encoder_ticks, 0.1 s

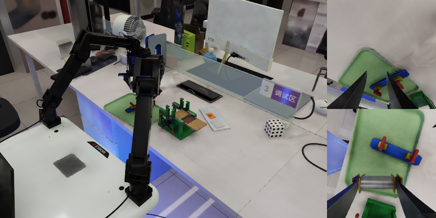R joints 36 128 111 -63 -17 -66, 349 20 75, -8 33 -94, 97 24 0, 77. L joints -15 130 115 -74 0 -55, 431 191 62, -1 -1 -100, 65 -76 0, 40. Camera -377 -765 754, 61 57 -55, 68 -73 0
2460,3505,3311,1332,1857,1299,77,1883,3523,3354,1211,2047,1422,40

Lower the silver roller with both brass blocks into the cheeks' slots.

2439,3471,3320,1289,1857,1299,64,1883,3523,3354,1211,2047,1422,41
